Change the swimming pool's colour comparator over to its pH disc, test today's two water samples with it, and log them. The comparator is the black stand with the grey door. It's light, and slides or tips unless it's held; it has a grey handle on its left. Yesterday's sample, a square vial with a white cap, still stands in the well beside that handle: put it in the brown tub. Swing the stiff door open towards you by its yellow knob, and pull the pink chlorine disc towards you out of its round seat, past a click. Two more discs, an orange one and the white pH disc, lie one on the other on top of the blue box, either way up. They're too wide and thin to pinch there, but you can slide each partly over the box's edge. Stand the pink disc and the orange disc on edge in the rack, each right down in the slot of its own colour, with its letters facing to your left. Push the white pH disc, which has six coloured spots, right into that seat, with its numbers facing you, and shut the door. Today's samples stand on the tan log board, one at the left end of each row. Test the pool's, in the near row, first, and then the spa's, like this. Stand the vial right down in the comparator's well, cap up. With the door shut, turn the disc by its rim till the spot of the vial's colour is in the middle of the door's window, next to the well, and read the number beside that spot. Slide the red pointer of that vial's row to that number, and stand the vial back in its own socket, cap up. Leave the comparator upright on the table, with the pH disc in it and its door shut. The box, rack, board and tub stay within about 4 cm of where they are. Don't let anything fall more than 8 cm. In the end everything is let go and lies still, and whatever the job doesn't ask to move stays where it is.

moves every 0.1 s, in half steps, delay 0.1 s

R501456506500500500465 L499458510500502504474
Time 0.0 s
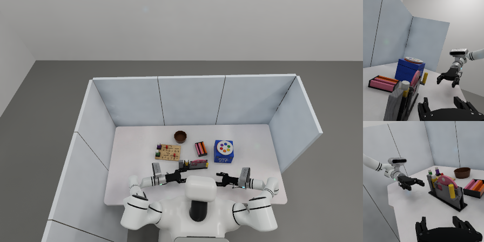C555 R548825366412538528540527588062e587770309 L506820370596516524528474408062e443769317

R499410512500500498465 L500416520501502506475
R488416520505490487477 L505430528508506519484
R481444524505480475495 L508468531510512529500
R477470531504476469500e514488531 L503494540508514535500e479488527
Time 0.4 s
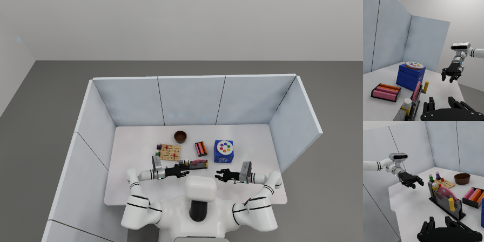C555 R548811369414544525539525589028e584770310 L506809375595525521527477407038e447771312

R479486531504476469500e524484531 L499502542510514535500e468484536
R488496532506478469500 L489506546510512535500
R488500532506476469500 L491508543510514535500
R484502532507476471500 L495506543510516535500
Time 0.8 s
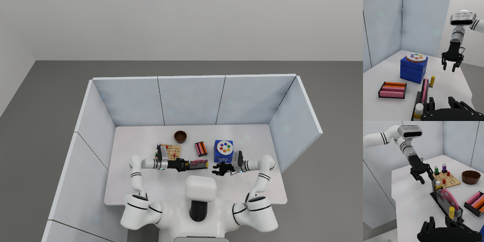C555 R543809374422562512527515595028e587767317 L506810382588546514522487403038e443768320

R486502532507476471500e514470549 L495506543510516535500
R485502530507476471500e514468549 L495506543510518533500e485456564
R490500531509478473500 L495506541508516531500e489452564
R492500521506486483500 L494498533506508519500
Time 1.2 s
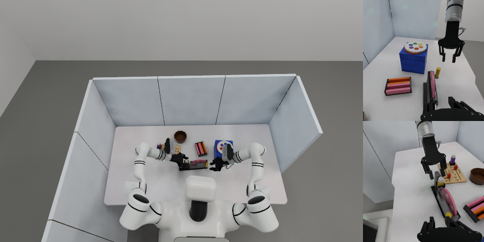C555 R540810379435576503513507599028e588762327 L506812390576565507511497401038e442762331

R492500519504486483500 L498496516505504507500
R492504519504484481500
R488498522506484483500
R495498513503492490500e504482518
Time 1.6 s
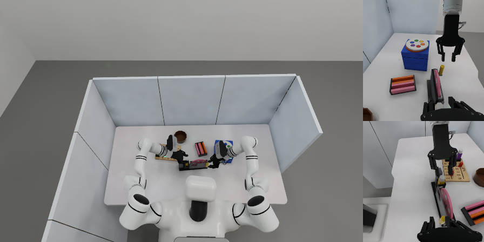C555 R538811383445583498503504600028e586757334 L505811393572569506509500400038e441758335

R497498510503494492500e506484515
R499500512503492492500
R495500511503490490500
R495500511503492490500 Le486496500
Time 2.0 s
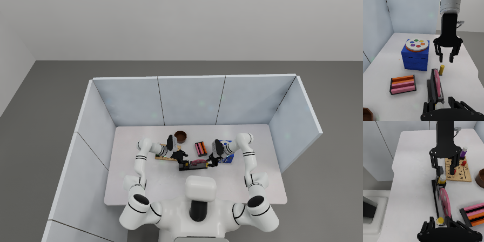C555 R537811385450587497497502600028e585754338 L505811393572569506509500400038e441758335

R495500511503492492500 Le486496500
R495500511503492492500 L497496504
R499500508503496494500
R500500504
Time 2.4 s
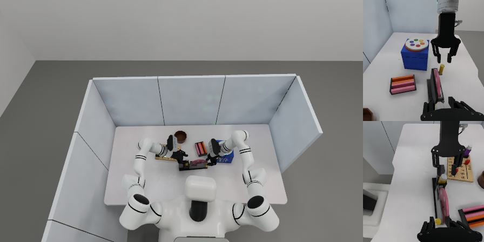C555 R536811386456590496492501600028e583751341 L505812393571570506508500400038e440758335

hold
hold
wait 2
L500514500
L502526500
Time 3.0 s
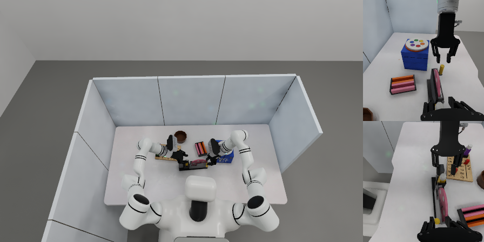C555 R536811387457590496491500600028e583751341 L505812393572569506509500400038e440758335

L502530498
L504522498
L504518498
L504516498
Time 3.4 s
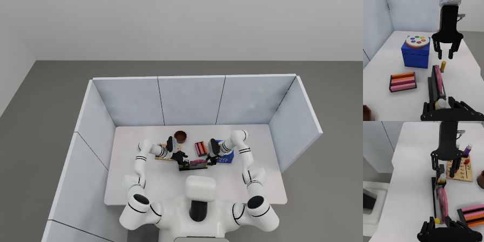C555 R536811387457590496491500600028e583751341 L505816393572569507509500400038e440758335

L502516496
L502516496
L502516498
L502514498
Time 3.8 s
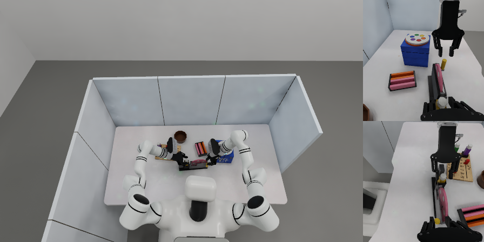C555 R536811387457590496491500600028e583751341 L505819393572569507509500400038e441758335

L504508498
L504504498
L504502498e492498499
Le492498499
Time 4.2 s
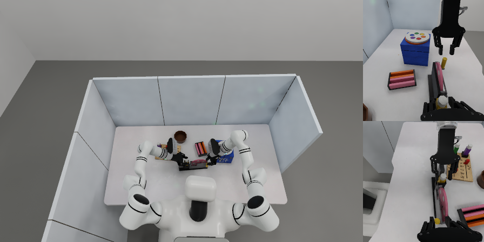C555 R536811387457590496491500600028e583751341 L505820393572569506509500400038e441758335

hold
hold
hold
hold
L500500500500500500462
